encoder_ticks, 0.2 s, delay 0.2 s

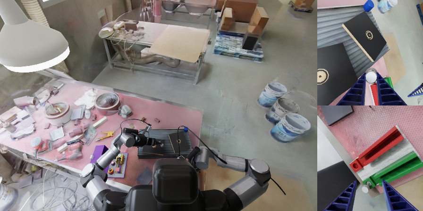R joints -63 -81 65 -135 -94 62 -56, 210 -140 161, -10 37 -93, 50 -78 -36, 45. L joints -48 48 -31 -97 91 57 76, 444 8 225, 24 -79 -57, -46 -61 64, 19. Camera -73 43 1234, 66 -3 -75, -2 -100 2
1328,1131,2787,514,977,2759,1412,45,1507,2595,1690,948,3078,2695,2907,19

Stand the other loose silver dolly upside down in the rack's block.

1395,1063,2729,607,806,2659,1166,46,1554,2532,1751,1010,3175,2698,2983,5
